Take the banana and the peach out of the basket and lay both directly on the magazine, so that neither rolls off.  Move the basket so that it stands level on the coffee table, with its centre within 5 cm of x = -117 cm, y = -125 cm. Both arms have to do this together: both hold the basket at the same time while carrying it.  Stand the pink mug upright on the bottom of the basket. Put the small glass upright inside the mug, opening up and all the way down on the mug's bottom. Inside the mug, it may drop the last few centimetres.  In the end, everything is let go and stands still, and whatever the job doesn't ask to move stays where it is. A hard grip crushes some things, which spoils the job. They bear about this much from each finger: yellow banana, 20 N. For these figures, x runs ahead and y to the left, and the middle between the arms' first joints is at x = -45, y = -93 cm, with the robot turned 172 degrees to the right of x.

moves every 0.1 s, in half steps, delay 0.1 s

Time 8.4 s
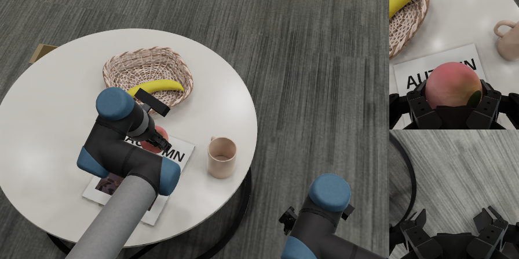C556 R563783358500600503570502429085 L472779430524593528577500436072

L498496484
L498496492
L499496496
L500496498
hold
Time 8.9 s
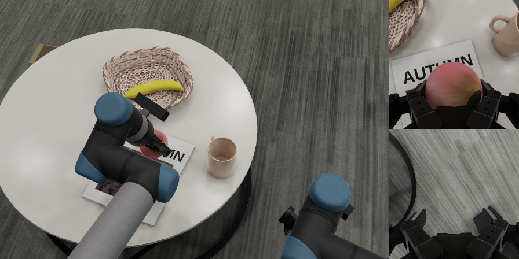C556 R563783358500600503570502429085 L472778428524593528577500436072

hold
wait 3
L500520500
L502540500
L503570497
L505594497
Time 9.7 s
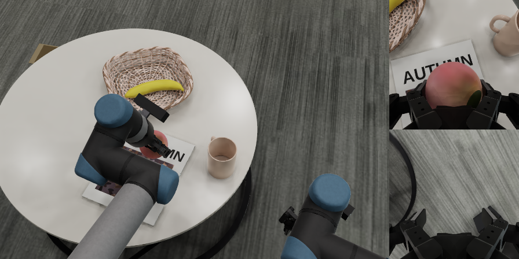C556 R563783358500600503570502429085 L472780428524593529577500436072

L503594497
L503588497
L502574498
L502562500
L500546500
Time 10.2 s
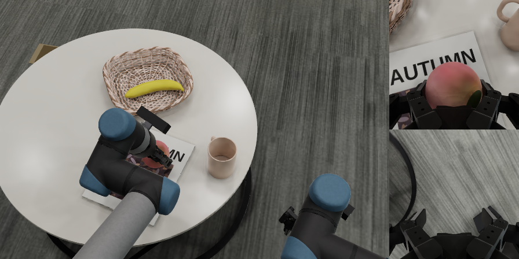C556 R563783358500600503570502429085 L472792428524593529577500436072

L500532500
L500520500500500500514
L500512500500500500513
L500508500500500500513
L500506500500500500513
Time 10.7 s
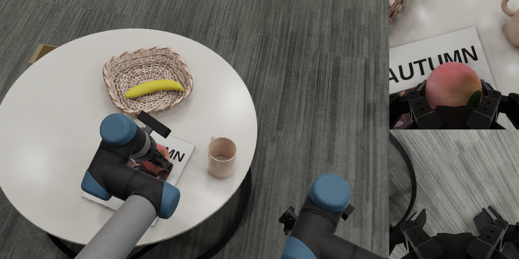C556 R563783358500600503570502429085 L472795428524593529577500436076

L500504500498500500509
hold
hold
hold
L500496502
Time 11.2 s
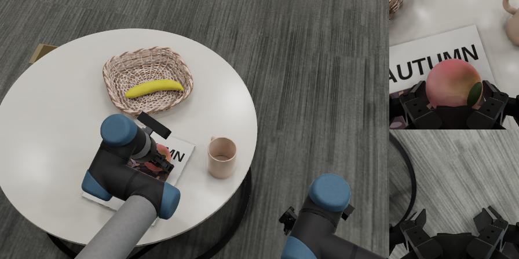C556 R563783358500600503570502429085 L472796427524593528577500436085

L500496502
L500496502
hold
L500472500
L500448500
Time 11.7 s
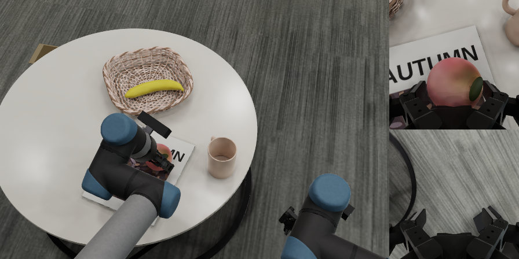C556 R563783358500600503570502429085 L472796428524593528577500436085

L498406502497512505500
L497372507494522512500
L490382556488540521490
L484400602484554528490
L477434649482556529486
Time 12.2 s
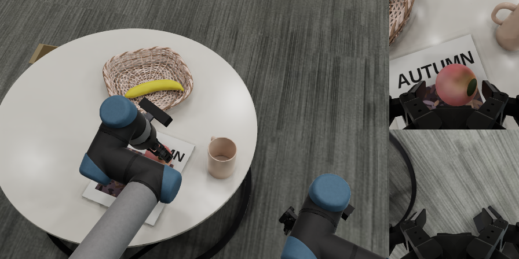C556 R563783358500600503570502429085 L472781431521595523570502428084

L474462680483554526487
L470482700482554527491
L468494708482556529491
L469502706482556529491
L470504700482556529491
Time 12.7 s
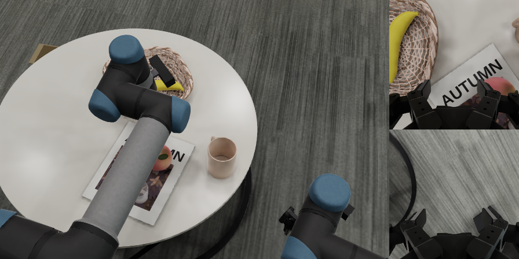C556 R563783358500600503570502429085 L468776460511599509545503411066

L472506666485548524494
L477508634486540522494
L483508588491526514500
L489508552494516510500
L494508526497508505500
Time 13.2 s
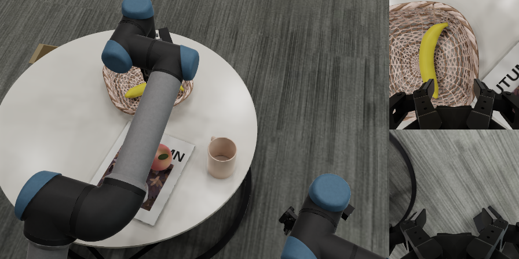C556 R563783358500600503570502429085 L465776481501600501525500403060

L497506513
L497506507
L498504502
L498504502
hold
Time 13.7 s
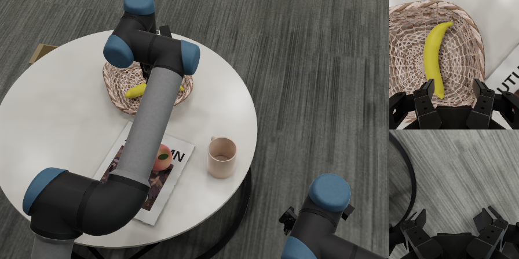C556 R563783358500600503570502429085 L465777483500600500524500403060

hold
hold
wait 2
L504516518502500491500
L506532536504500481500
L514564569510500463500
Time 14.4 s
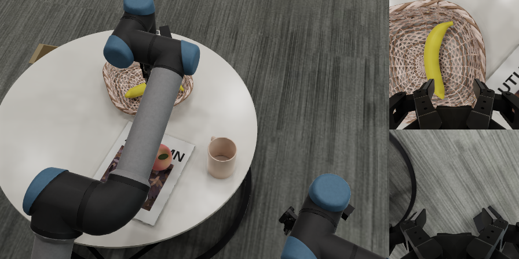C556 R563783358500600503570502429085 L465778484502600501524500403060

L518590598513498448500
L517606591512498452500
L513612575510498461500
L509600547506500474500
L504588526503500485500
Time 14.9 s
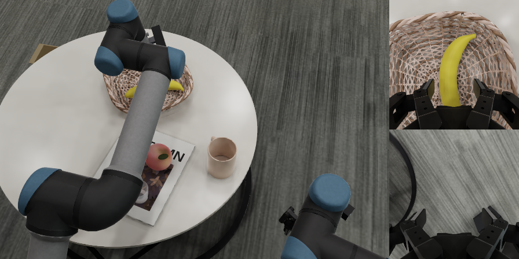C556 R563783358500600503570502429085 L467791496523597506525500403060

L503562512502500491500
L501542504
L500524502
L500508500
hold
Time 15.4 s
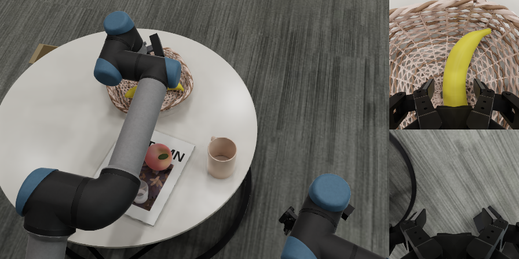C556 R563783358500600503570502429085 L467800498527596507525500403060

L502496500
L502494500
L502492500
L500492500
L500494500
L500496500
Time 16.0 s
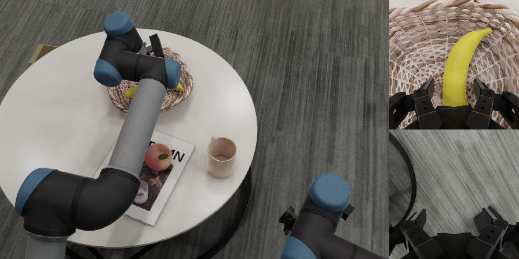C556 R563783358500600503570502429085 L467800498527596507525500403060

hold
hold
hold
L500498500500500502476
L500498500500500502476
L500500500498500500476
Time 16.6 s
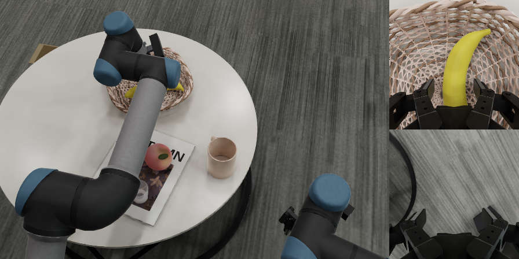C556 R563783358500600503570502429085 L467799498527596507525500403059

L502500500498500500477
L502500500500500500492
L502506500
L502508500
L500508500
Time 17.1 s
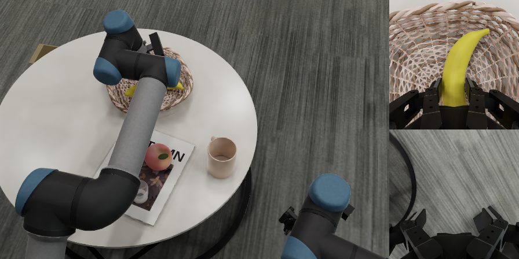C556 R563783358500600503570502429085 L467798498527596507525500403036

L500506500
hold
hold
hold
hold
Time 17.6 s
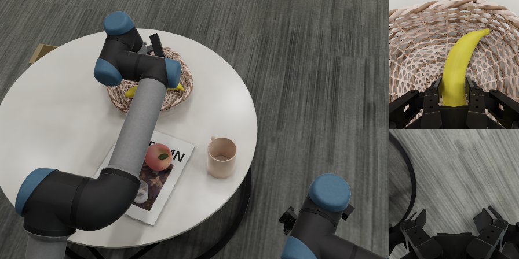C556 R563783358500600503570502429085 L467799498527596507525500403036

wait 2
L500470500
L500442500
L493414479500472500500
L487398460500446500500
L469412411498430500500
L455428365500422500500
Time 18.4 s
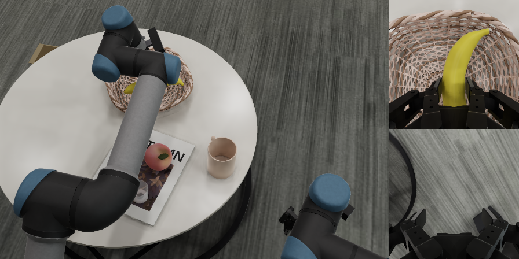C556 R563783358500600503570502429085 L466789495525596510537500407036

L442454327500422500500
L434474302500426500500
L429488289502426500500
L427496281502424500500
L427498279502422500500
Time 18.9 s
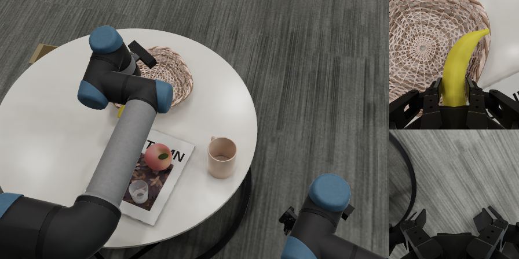C556 R563783358500600503570502429085 L457784468519596519570500429036

L427500279502418500500
L428502285502420500500
L430502292502422500500
L442502327500434500500
L451502359500446500500
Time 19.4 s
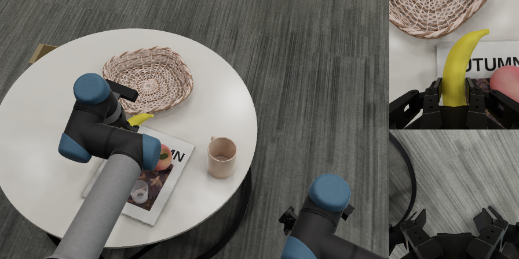C556 R563783358500600503570502429085 L447784436510596525593500463036

L468502405500464500500
L481500443500478500500
L491500469500488500500
L494500485
L499500494
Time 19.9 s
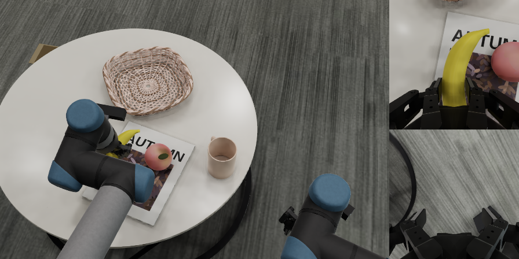C556 R563783358500600503570502429085 L443784425506596527598500478036

hold
hold
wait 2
L500524500
L500548500
L500566500
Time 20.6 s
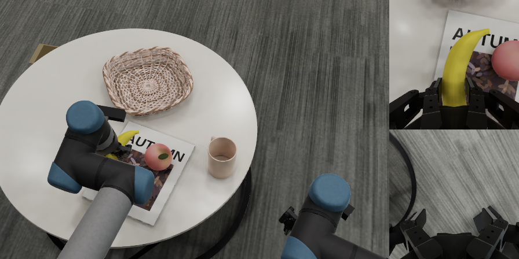C556 R563783358500600503570502429085 L443785424506596527598500479036

L500578502
L500576502
L500568502
L500550502
L500534502
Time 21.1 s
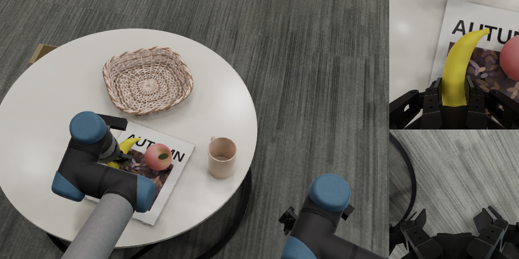C556 R563783358500600503570502429085 L443795424506596527598500479036

L500520502500500500516
L500512502500500500516
L500506502500500500516
L500502500500500500516
hold
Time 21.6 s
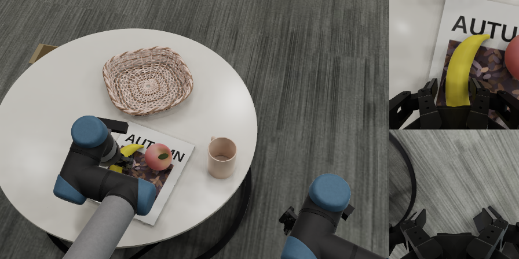C556 R563783358500600503570502429085 L443798424506596527598500479052

hold
hold
hold
R499476504504492499500 L500472500
R496452509506486499500 L500448500
R478428546512474497493 L498414519508486500500
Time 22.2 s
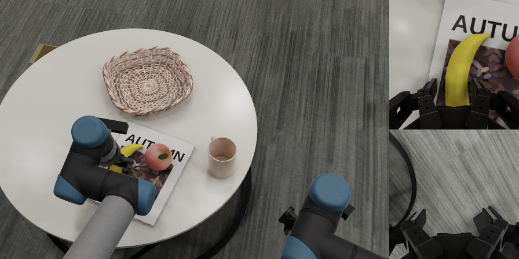C556 R563782358500600503571502430085 L443797424505596526598500479052

R461410581518464496493 L496388538516470500500
R440420623519460496490 L489392587522460499496
R424434653519458496490 L484404629525454500500
R415456673519458496493 L481424667525454500494
R407474687518460496494 L478440690523456501490
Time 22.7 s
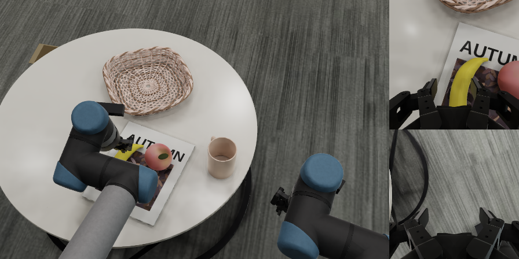C556 R556771373501599512583506445076 L442783435500594535600502495048

R403486693518460496493 L475454705523456501500
R401494697518460496494 L474460711523454501500
R400498697519460496493 L473466705523454501500
R400500697519460496494 L474470699523454501500
R400500697519460496493 L478476665520462499500
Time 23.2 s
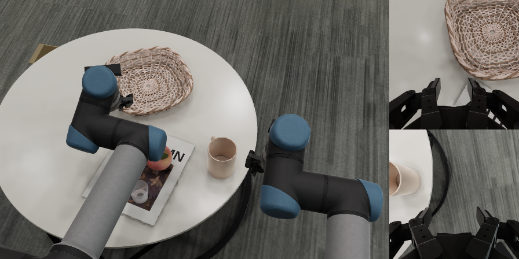C556 R542769402500598521593508464069 L438776465490589544598502518042

R400500697519460496494 L481480634516468500500
R400500697519460496493 L486486591512478499500
R400502697519460496494 L490492556506486501500
R400502697519460496493 L493496530504492499500
R400502697519458496494 L495498515
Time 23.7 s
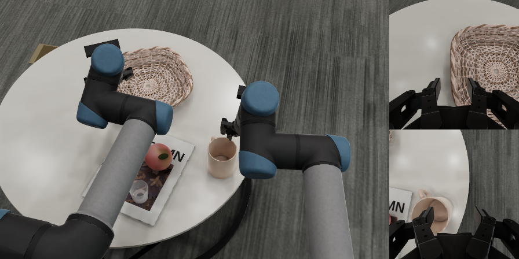C556 R528769432497595530598508484060 L436774481484586549595500531042

R400502697519458496493 L498498509
R400502697519458496494 L497500505
R400502697518460496493 L498500502
R400502697518460496494
R400504697518464496494
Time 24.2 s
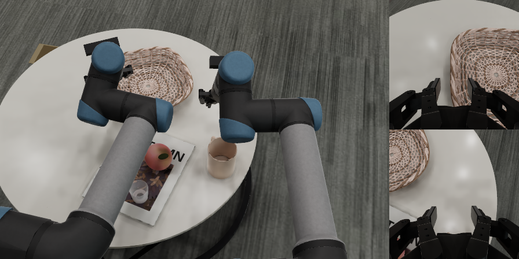C556 R513769461492592538600506506053 L436774482484586549595500532042

R399506695515466494495
R403514686515466494494
R408522679515464494495
R425532640516464496494
R444540605516464496494
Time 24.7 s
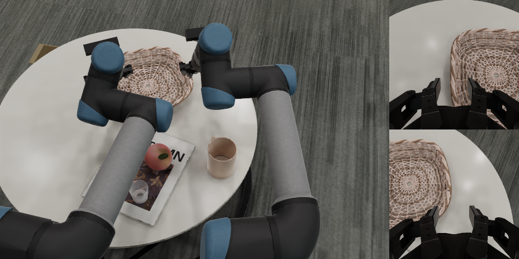C556 R500770490487589544597503524045 L436774482484586549595500532042

R463534564512474497500
R477526536508482498500
R486516520504490499500
R492510510
R493506506
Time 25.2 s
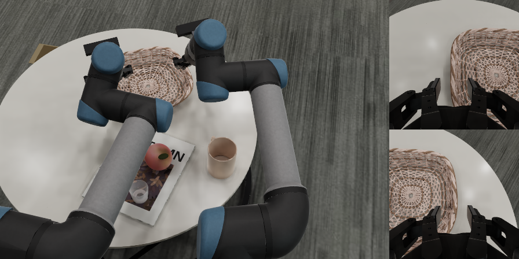C556 R496773498483587547594500534042 L436774482484586549595500532042

R495504503
R496504501
R496502501
hold
hold
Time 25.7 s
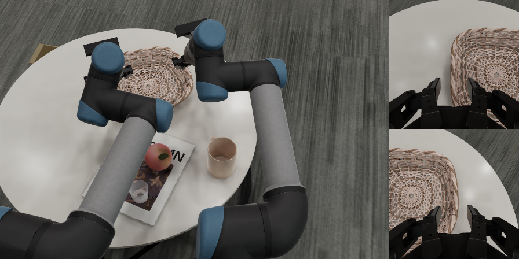C556 R495774498482587547594500535042 L436774482484586549595500532042

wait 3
R498516511 L496514511
R494532520 L494530520
R486558538 L490558535
R481580552 L486582548
R480584554 L485590551
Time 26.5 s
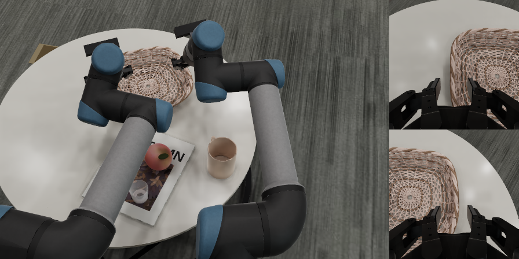C556 R494778501482587547594500535042 L435778484484586549595500532042

R481582552 L484588549
R485570542 L485576542
R487560534 L488564536
R493542522 L490546527
R495526515 L492532518
